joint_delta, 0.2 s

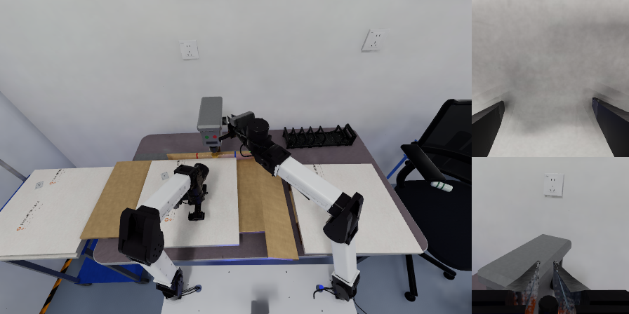R joints 44 115 118 -2 15 -4, 475 86 415, 87 49 1, 49 -87 4, 13. L joints -15 92 71 -68 -1 -107, 279 225 91, 0 0 -100, 100 4 0, 87. Camera -119 55 863, 67 2 -75, 0 -100 -3

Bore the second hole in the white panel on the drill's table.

R508486407606528509499 L503512490512504505501
